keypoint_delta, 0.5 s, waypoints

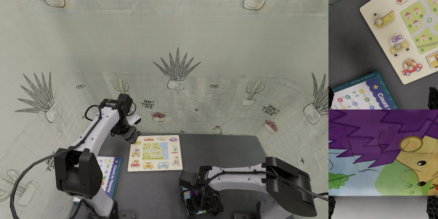R 165 811 133, 5 92 -38, 99 0 13, 94. L -188 657 429, -2 99 13, 87 9 -49, 94. Camera 825, 0 73 68, 100 1 0

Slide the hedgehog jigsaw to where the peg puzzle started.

R497497581471505558465506472 L500500500504500498496500502
